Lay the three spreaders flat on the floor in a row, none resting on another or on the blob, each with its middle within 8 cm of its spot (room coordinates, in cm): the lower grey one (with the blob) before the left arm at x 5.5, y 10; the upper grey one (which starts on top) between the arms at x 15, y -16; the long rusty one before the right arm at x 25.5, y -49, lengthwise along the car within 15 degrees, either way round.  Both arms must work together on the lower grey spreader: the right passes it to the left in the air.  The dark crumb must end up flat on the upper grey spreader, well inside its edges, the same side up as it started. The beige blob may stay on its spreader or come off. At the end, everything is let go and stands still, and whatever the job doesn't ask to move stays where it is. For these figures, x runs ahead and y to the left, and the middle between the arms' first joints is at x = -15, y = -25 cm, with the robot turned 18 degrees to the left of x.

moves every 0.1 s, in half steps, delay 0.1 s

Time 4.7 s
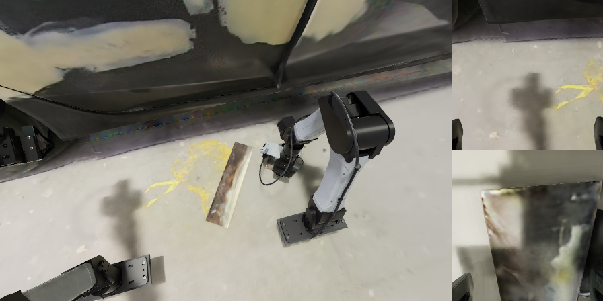C563 R558708331500600498543501590086 L390605300489588547597499525098

R498512514506502501500
R498512514506502501500
R498510512
R498506512
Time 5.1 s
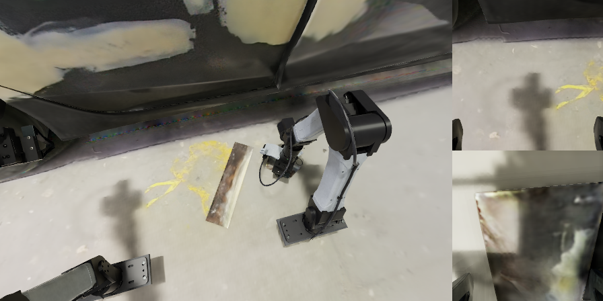C563 R558710331500600499543501590086 L390605300489588547597499525098

R498506510
R498506510
R498506510504502501495
R499506508504502501495
R499504508502502500492
R497504504502500502492
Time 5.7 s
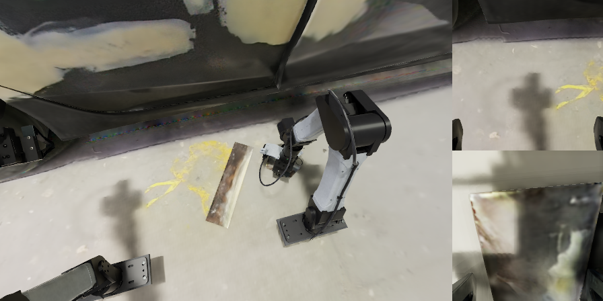C563 R559710332501600500543500590079 L390605300489588547597499525098

R495504503502500502492
R494504501500500502492
R494502499500500502492
R496502497498500502492
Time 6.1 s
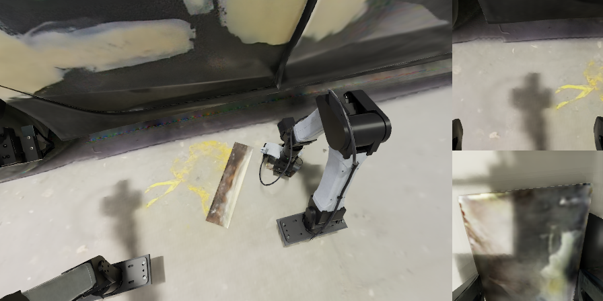C563 R559710334501600502544498590068 L390605300489588547597499525098

R495502495497500504492
R495502495497500504495
R495502495497500504495
R495502495497500504506
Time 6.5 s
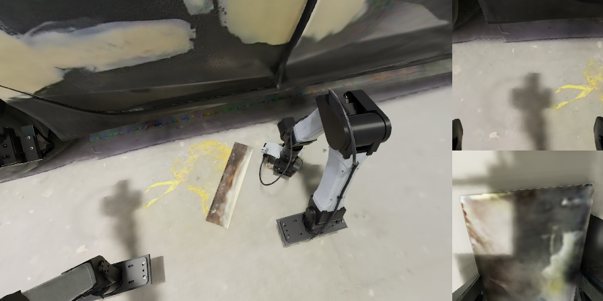C563 R559710334501600502544498590068 L390605300489588547597499525098

R495502495
R495502495
R493502495
R493502495
R493502495
R495502495
R495502495
R495496495
R493488495
R493480495
R495470495
R493444495
R490420498
R449420504502490502500
